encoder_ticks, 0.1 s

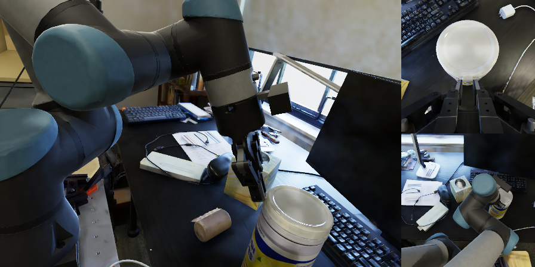R joints -223 -113 147 -151 -92 3, 346 -154 222, 30 -33 -89, -73 -68 0, 16. Camera 85 -367 448, 48 77 -41, 87 -46 14
-494,759,3726,330,1003,2086,16

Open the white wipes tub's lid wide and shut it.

-496,759,3738,308,1006,2085,0
